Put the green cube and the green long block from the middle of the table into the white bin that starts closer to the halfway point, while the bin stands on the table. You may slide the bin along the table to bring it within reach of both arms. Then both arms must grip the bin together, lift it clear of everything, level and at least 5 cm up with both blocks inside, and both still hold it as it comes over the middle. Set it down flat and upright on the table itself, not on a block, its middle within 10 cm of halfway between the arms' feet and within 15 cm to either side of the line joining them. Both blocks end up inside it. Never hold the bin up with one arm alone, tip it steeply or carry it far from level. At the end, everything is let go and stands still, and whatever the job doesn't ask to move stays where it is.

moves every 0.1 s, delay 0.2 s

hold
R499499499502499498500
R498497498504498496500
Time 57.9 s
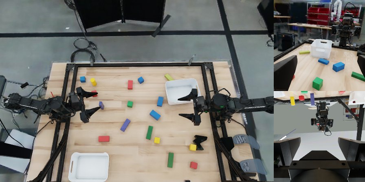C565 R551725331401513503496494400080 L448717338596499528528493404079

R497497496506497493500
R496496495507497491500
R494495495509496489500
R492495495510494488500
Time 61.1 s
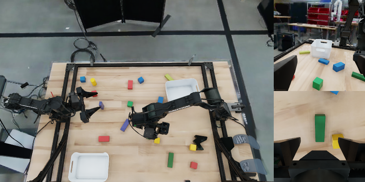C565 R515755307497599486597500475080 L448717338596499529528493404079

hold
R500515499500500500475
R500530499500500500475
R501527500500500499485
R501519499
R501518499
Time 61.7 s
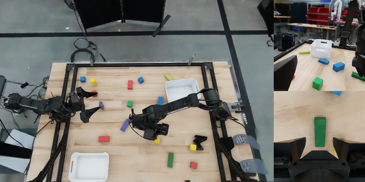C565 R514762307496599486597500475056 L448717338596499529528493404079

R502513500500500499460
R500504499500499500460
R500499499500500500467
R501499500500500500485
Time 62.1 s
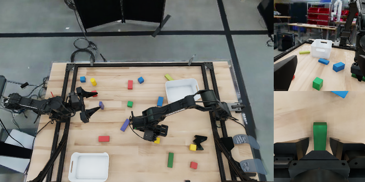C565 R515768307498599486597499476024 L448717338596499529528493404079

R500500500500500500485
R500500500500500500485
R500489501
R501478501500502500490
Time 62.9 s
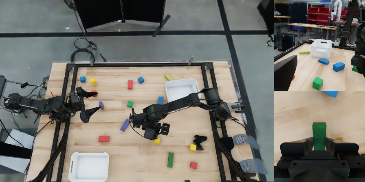C565 R516757309498599486596498473024 L448717338596499529528493404079

hold
hold
hold
hold
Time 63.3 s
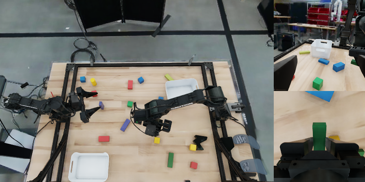C565 R518752311498599486596498471025 L448717338596499529528493404079

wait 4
R509488511500502500490
R517478522500504500490
R519481524500511498490
R517491519500517497490
R518495522500520496490
R522495527500519496490
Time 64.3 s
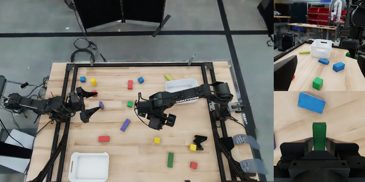C565 R524746319498599487591496459025 L448717338596499529528493404079

R516496519500512498490
R516496518500511498490
R520495523501514498490
R518496522500513498490
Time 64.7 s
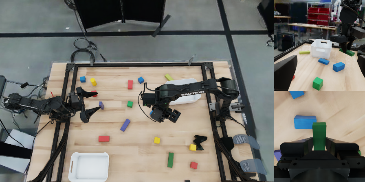C565 R531744327499599487581493442025 L448717338596499529528493404079

R518496521500513498490
R520495524500514497490
R518495521500513498490
R518495522501513498490
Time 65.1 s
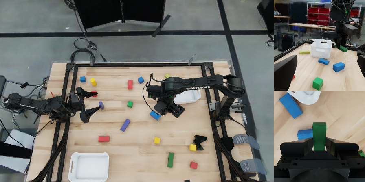C565 R538742337500599488567491426025 L448717338596499529528493404079

R521495524500515497490
R517496522500513498490
R518496521500514498490
R521496524500516497490
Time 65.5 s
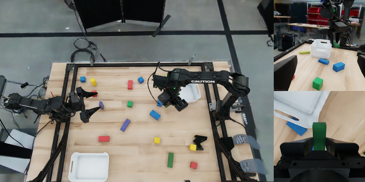C565 R545741345501599488553490416025 L448717338596499529528493404079

R516497519500512498490
R513501514500513497490
R512503514501516497490
R514515516501515498490
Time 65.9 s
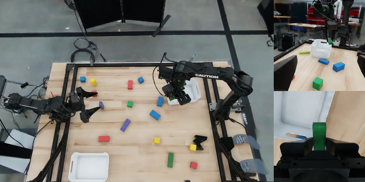C565 R552740353503599489537488408025 L448717338596499529528493404079

R513526515500510499490
R512530515500507499490
R507532509500506499490
R502535502500505499490
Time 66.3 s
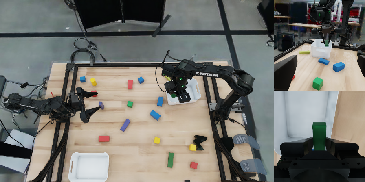C565 R557748359503599489518488402025 L448717338596499529528493404079

R500529499500504499490
R499522499500503500490
R499518501500503500490
R501511500500502499517
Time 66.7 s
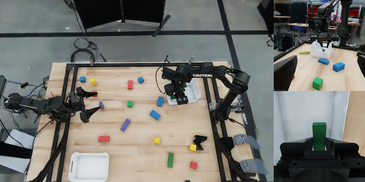C565 R558759360504599489513488402025 L448717338596499529528493404079

R499505500500501500517
R500500499500500500514
R500498500
R500481500
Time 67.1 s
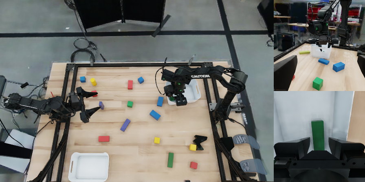C565 R558763360504599489511488401040 L448717338596499529528493404079

R500464501
R496456501501501502500
R493457500501502504500
R485463499502505508519
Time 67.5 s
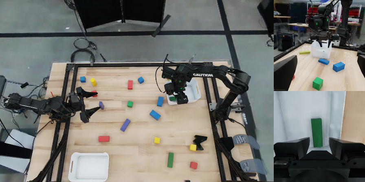C565 R558752360504599489511488401040 L448717338596499529528493404079

R481469497503508511519
R487484498502506507511
R495494499501502502500
hold
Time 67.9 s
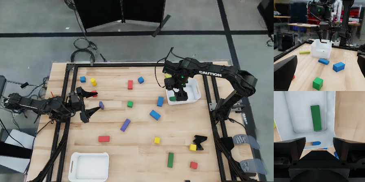C565 R552740359492599492504493400059 L448717338596499529528493404079

hold
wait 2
R491500502501501502500
R467504506503503504500
R436508507506507508500
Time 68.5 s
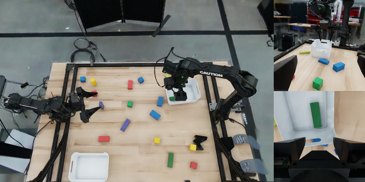C565 R551740359492599493504493400059 L448717338596499529528493404079

R409512504507510513500
R396518495506512516500
R393521484505512518500
R403522473502511518500
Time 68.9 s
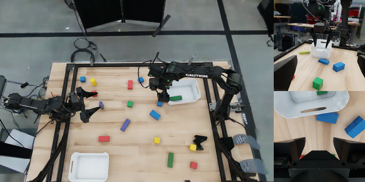C565 R524745361480598502495501400059 L448717338596499529528493404079

R423519471499509515500
R453512480499506510500
R481505492499503504500
R497502499
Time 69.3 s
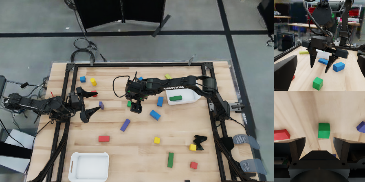C565 R489754350460591509481501402059 L448717338596499529528493404079

hold
hold
hold
hold
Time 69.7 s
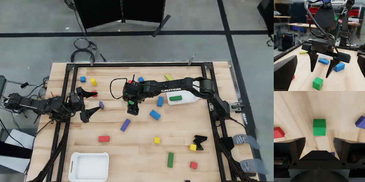C565 R487755349459591509479500402059 L448717338596499529528493404079

R497514500
R494529501
R495525501
R497517501
R497516500
R498513501500500500460
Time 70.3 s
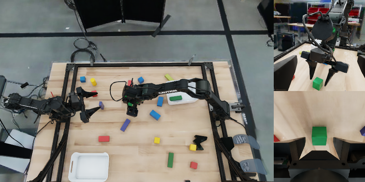C565 R485763350459591509479500402059 L448717338596499529528493404079

R499505500500500500460
R500500499500500500467
R500499500500500500484
R500499500500500500484
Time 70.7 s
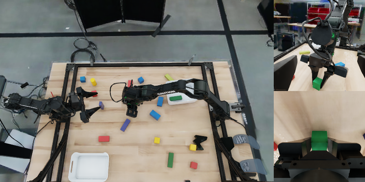C565 R485767350459591509479500402030 L448717338596499529528493404079

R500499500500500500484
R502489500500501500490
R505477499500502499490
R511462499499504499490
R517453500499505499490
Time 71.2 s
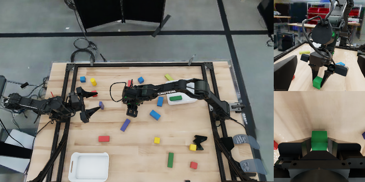C565 R486763350459591509478500402030 L448717338596499529528493404079

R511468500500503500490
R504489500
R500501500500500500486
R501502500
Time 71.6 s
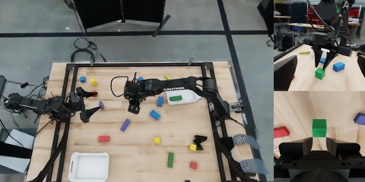C565 R489750350460591511474500403015 L448717338596499529528493404079

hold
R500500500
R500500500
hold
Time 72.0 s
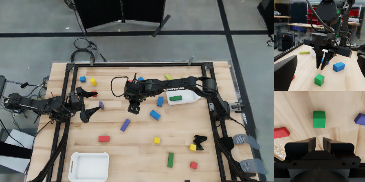C565 R489751350460591511474500403014 L448717338596499529528493404079

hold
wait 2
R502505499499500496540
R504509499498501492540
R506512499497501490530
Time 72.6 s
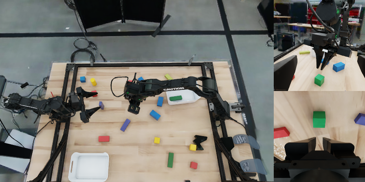C565 R489751350461591511474500403020 L448717338596499529528493404079

R507513499497501490510
R504507500498501495505
hold
hold
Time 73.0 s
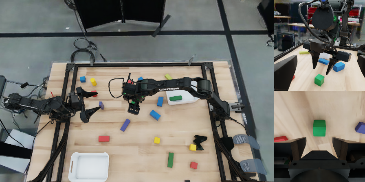C565 R492756350474596508473501404056 L448717338596499529528493404079

hold
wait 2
R498514500
R495529501
R497524501
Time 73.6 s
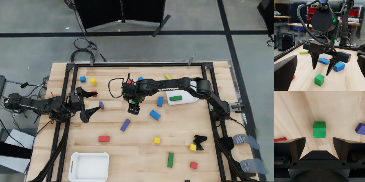C565 R492756350473596508472500404058 L448717338596499529528493404079

R499517501
R498515501
R499512501500500499460
R500506500500499499460
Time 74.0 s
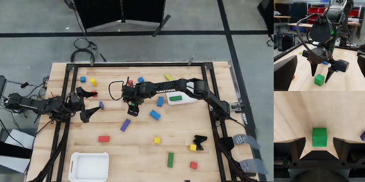C565 R491764350473596508472500404058 L448717338596499529528493404079

R499500501500500500467
R500500501500500500484
R500500501500500500484
R500501500501500500484
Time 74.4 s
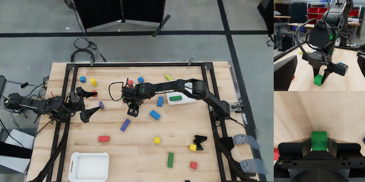C565 R491767350473596508472500404030 L448717338596499529528493404079

R502489500
R505478500
R517466502500502500490
R530462507499504499490
R522477505500503499490
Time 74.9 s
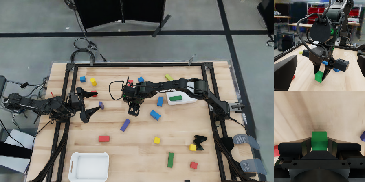C565 R492761350473596508472500404030 L448717338596499529528493404079

R508493502
hold
hold
hold
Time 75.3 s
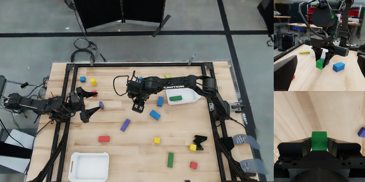C565 R499753352474596509469501405030 L448717338596499529528493404079

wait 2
R514496503499505499490
R529493508499510498490
R535490510499512498490
R521493506500507499490
R520494506500507499490
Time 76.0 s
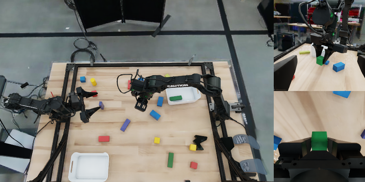C565 R507751354477597511459501409030 L448717338596499529528493404079

R528493508499510498490
R536491510499512497490
R522494506500508498490
R521493506500507499490
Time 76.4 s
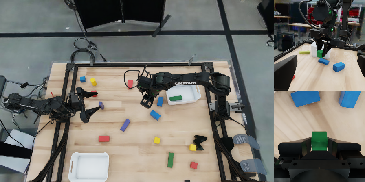C565 R518748358482597513448501415030 L448717338596499529528493404079

R528492508499509498490
R535490510499512498490
R521494506499508499490
R521494506500507499490
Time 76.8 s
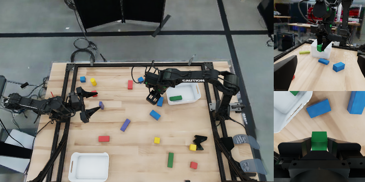C565 R527745360485598514440502420030 L448717338596499529528493404079

R527491507500509498490
R535490510499511497490
R522494506499508499490
R521494507500508499490
